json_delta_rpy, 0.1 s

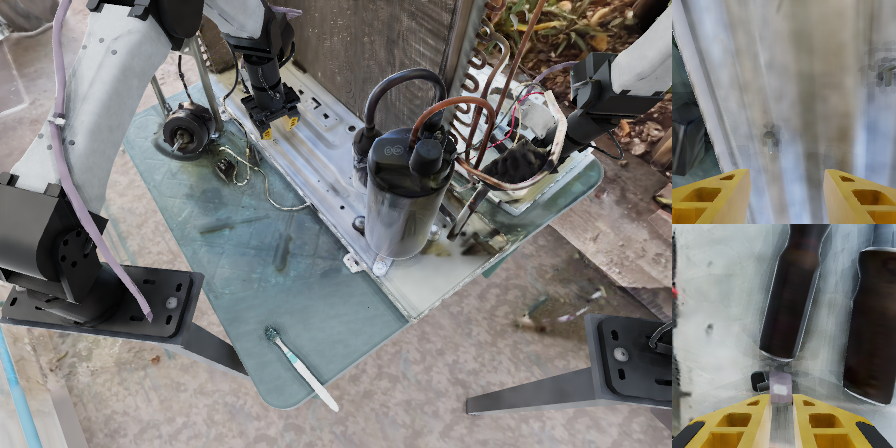R 421 -268 38, 18 26 -95, 77 -63 -2, 10. L 450 248 55, -3 3 -100, 62 -79 -4, 36. Camera -89 7 722, 44 12 -89, 13 -99 -7

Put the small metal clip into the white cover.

{"right": {"position": {"x": 0.7, "y": -0.1, "z": -0.1}, "grip": 0.08}, "left": {"position": {"x": 0.5, "y": 0.0, "z": -0.1}}}
